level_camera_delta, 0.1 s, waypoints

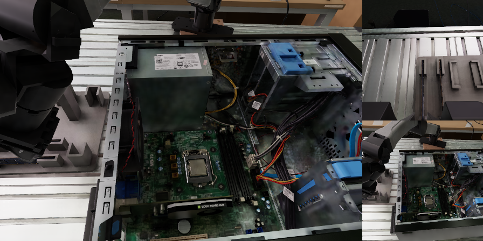R -238 335 178, -66 74 -9, -6 6 100, 18. Camera 388, 4 79 61, 100 -5 0

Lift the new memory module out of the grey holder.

R498505501501500501499
